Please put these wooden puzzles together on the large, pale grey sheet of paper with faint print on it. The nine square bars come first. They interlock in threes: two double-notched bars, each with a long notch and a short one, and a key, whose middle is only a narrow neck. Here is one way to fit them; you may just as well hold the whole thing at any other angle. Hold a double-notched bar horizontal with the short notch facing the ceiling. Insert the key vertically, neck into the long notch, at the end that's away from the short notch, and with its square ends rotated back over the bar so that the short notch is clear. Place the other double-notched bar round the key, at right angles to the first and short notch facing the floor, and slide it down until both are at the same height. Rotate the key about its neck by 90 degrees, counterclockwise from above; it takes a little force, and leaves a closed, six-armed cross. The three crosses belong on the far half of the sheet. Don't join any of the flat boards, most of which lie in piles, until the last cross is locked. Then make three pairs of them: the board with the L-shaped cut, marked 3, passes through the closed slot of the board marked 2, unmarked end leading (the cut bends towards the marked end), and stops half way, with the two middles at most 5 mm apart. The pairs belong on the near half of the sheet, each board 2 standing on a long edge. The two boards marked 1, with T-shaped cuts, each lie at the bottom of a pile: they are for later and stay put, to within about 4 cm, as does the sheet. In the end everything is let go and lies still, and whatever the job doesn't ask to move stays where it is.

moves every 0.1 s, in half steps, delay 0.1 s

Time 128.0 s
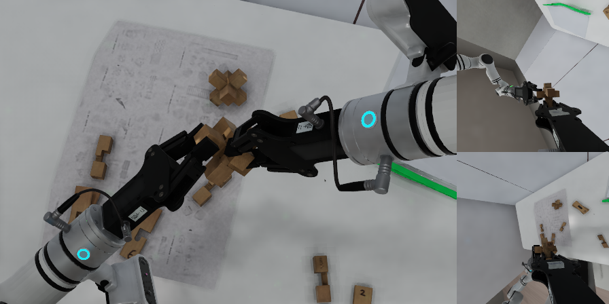C573 R501649295434575510570565471019e577615249 L493648300574461554476560576019e396656223

R497498496 L498504502
R497498496 L498504502
R497498496 L500504502
L500504502
L500504502
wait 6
R498498498502500498490
R497494496
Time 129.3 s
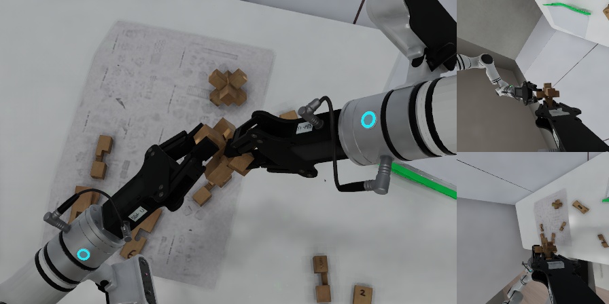C573 R500649295434575510570565471019e577615249 L493648300574461554476560576019e396656223

R495496495
R493500493
R490502492502498500490 L498504502
R490504488 L498504502
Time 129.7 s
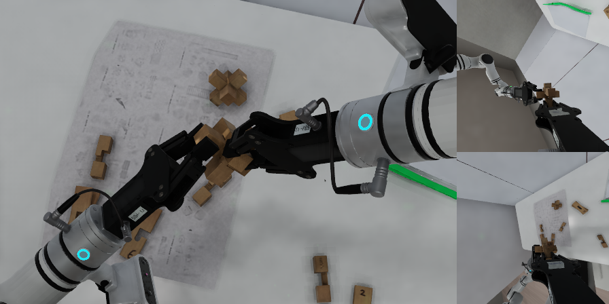C573 R500649295435575511571565471019e577615248 L493648300574461554476560576019e396656223

R490506488502500500490 L500504502
R490508488504502497490 L500504502
R490510490 L500504502
R490510492504500499490 L498504500
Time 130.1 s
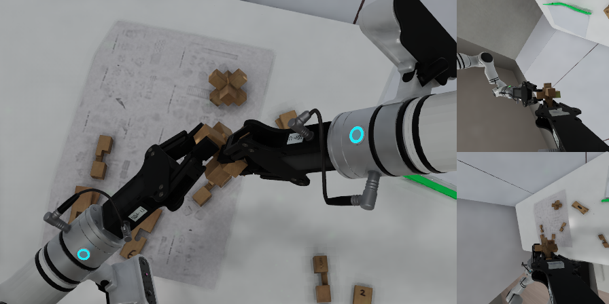C573 R499650294436576513571565472019e578616248 L493648300574461554476560576019e396656223

R495506497
R498502500
hold
hold
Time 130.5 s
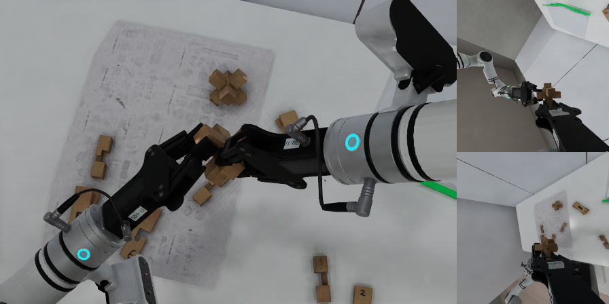C573 R498650294436575515570565472019e578617247 L493648300574461555476561576019e396656223

hold
hold
R500500498500502498514
R500500498500502498511
R500500500502500500509
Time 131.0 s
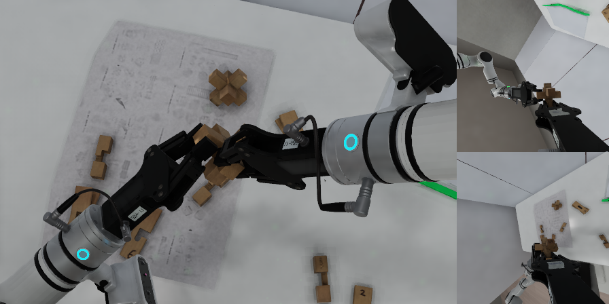C573 R498650293436575514570565472024e578617247 L493649300574462555475561576019e396656223

R505502505 L502494498
R503502504 L502494498
L502494498
L502496498
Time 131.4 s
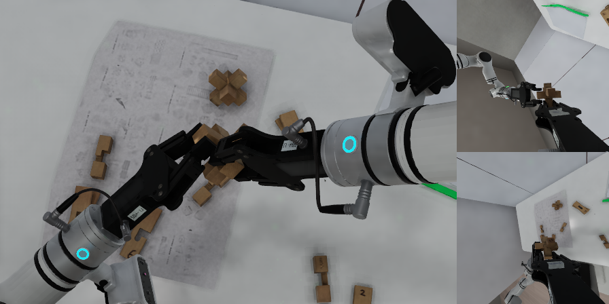C573 R498650293436575515571565472029e578617247 L493649300574462555475561576019e396656223

hold
hold
hold
R510490498
R518482497
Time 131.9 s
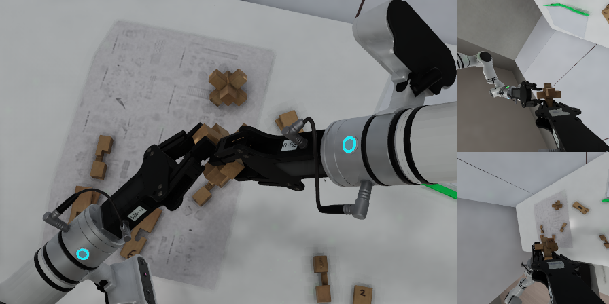C573 R498650293436576515571565472029e579617247 L493648300574461555476561576019e396656223

R513472506508498497500 L488500502502494500490
R505470515517498493500 L476500504502486498490
R482480527527496489500 L459500509501478496490
R463496535531494489500 L449500511501472494490
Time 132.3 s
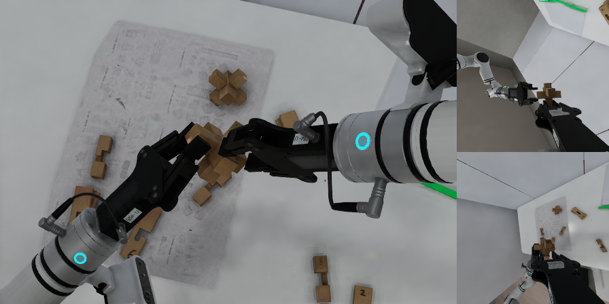C573 R500646296439576521573564477029e579614247 L490648300571460559471559575019e397656219

R449510531529492489500 L445502512501470494490
R450516527525494490500 L451502509499474494490
R460512517519494493500 L465502506499482496490
R468514512511494496500 L477500506499488496490
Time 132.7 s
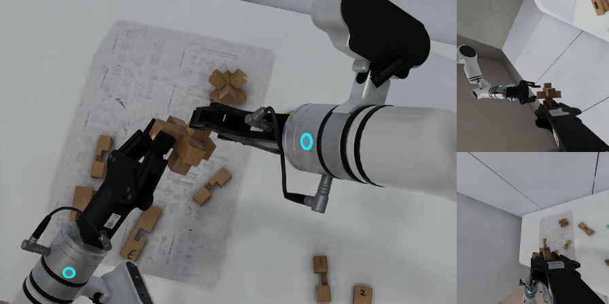C573 R492647303444576534578562492029e575614250 L481648302558457569461560570019e402657210

R473516511508496497500 L483500505500490498490
R477516508506498497500 L485500505500492498490
R481512505 L488502502
R483510505504498499500 L490502502500496498490
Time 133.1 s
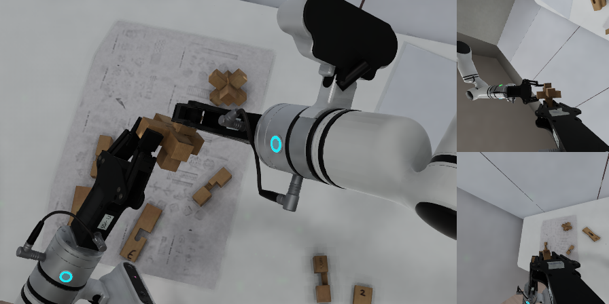C573 R488650306446575538580560496029e573616252 L478648302553456572458560568019e404657208

R487508504 L492502503
R488508502 L494500503e492500510
R490510502 L496500503e488498510
R490512504
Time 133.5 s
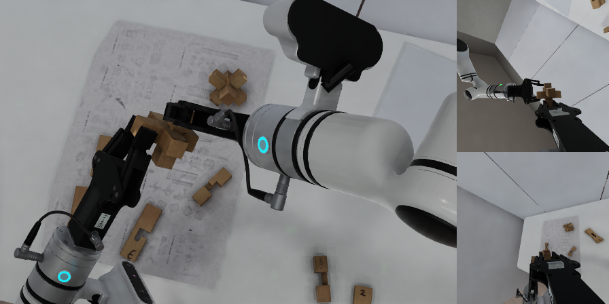C573 R486652307445574539580560497029e571617252 L477648303551456574457561567019e404657208

R490510504
R494506501500498498470
R496502499500498498470
R498500498500500500481
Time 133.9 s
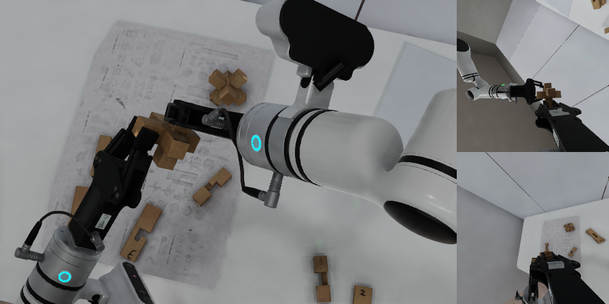C573 R485653308446574539580560498019e570618253 L477648303552456573457561567019e403657209

R500502498500500500481
R498502498500498500481
hold
hold
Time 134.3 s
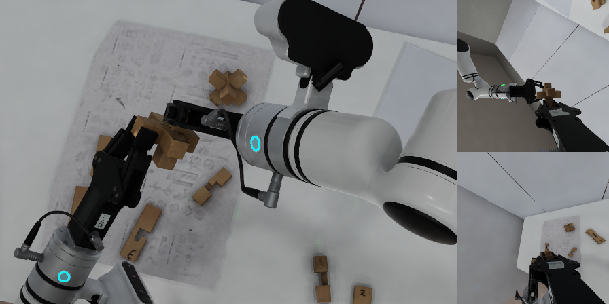C573 R485653308446574539580560498019e570618253 L477648303552456573457561567019e403657209

hold
hold
R502502498501496506490 L500504500497504494490
R502504500504494511490 L502506502494508491490
R504504499508492521490 L503506504491512483490
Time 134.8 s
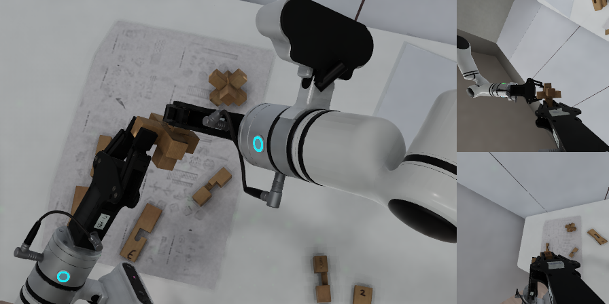C573 R485653308443573538579562501019e571620251 L477649303552456573460563567019e402657210

R502502500510486525490 L499506506488516478490
R502502502511486527490 L499508506486518476490
R501500504511486529490 L499506508486518476490
R501500504511486529490 L499508508486518476490
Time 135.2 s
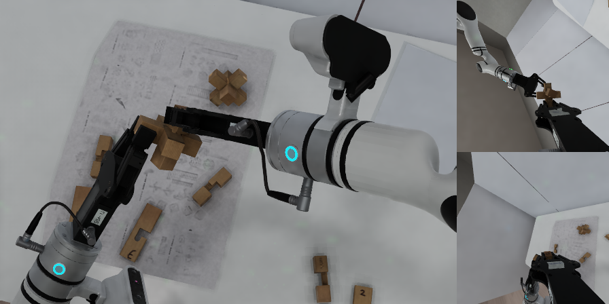C573 R484653308428558537566573515019e575631243 L477650304553454571478574564019e401657215

R501500506511486527490 L499508508485518474490
R501502506511486527490 L501508506485518474490
R501502506511486529490 L501508506488518476490
R503502506511486527490 L503510506488518476490
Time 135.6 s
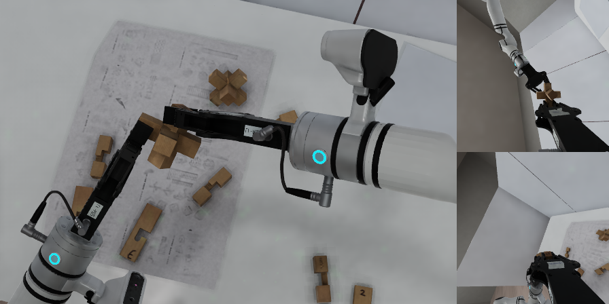C573 R483652308414539532548582531019e574640236 L476652305553452569502583556019e400658221

R503502508511486527490 L505510507486518476490
R502498502512486522490 L503506506488514478490
R499496496509486519490 L499502504491512481490
R499496496506490511490 L497500505494508487490
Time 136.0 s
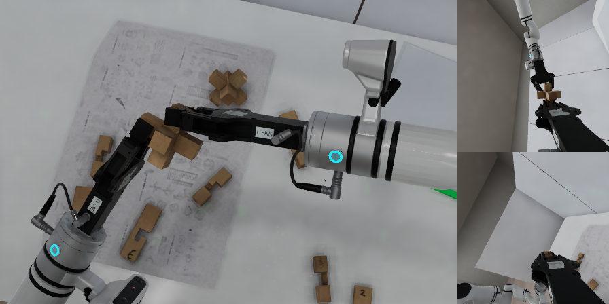C573 R483651307405521524530584545019e568645236 L477654306553449568522586547019e401659226

L497500505
L496498503
L496498503
L496498503
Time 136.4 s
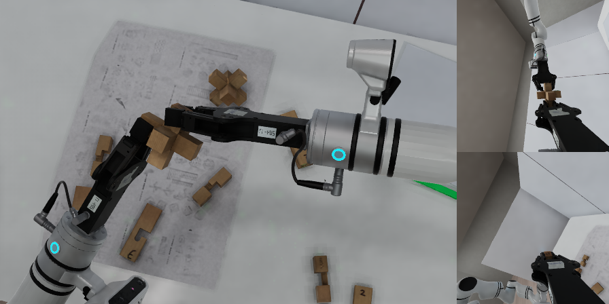C573 R483651307404517521525585547019e567645237 L477654306554449567526585545019e402660227

L496500503
L496500503
L496500503
L496500503
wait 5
R500500500500500500514
R500500500500500500512
R500500500500500500510
L511500494
L509500494
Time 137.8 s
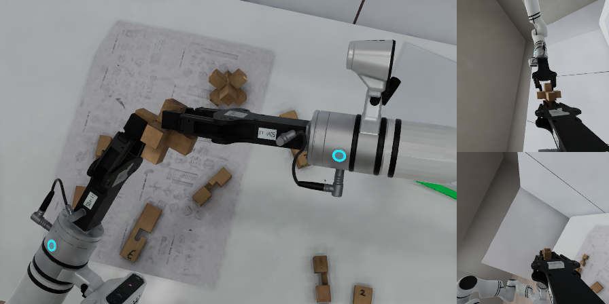C573 R483651307404517521525585547030e567645237 L476654307552448568526585545019e402660227

L506500497
L504500497
R508498499
R514496498
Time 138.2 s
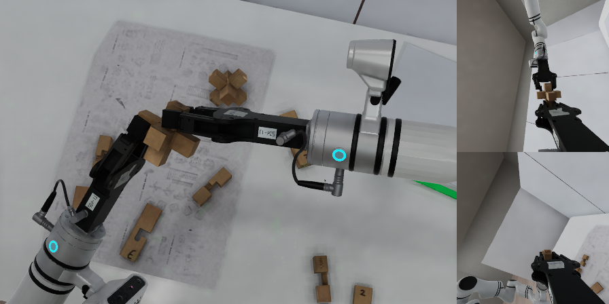C573 R483651307404517521525585547030e567645237 L476653307553448567527585545019e402660227

R526496496
R532494495
R534494496
R532494497
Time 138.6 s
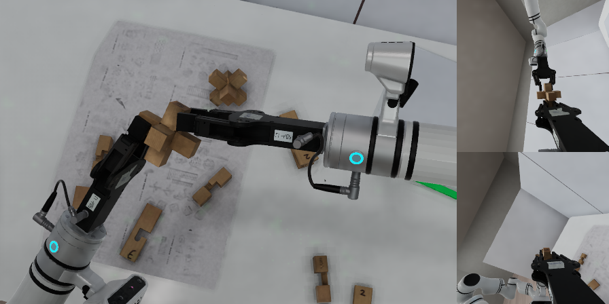C573 R487650306404517521525585547030e569644236 L477653307553448567527585545019e402659227

R526496498 L497510509500498512490
R520498497 L495520517500498522490
R510498498 L489530528501498530490
R504498501 L487534533502498536490
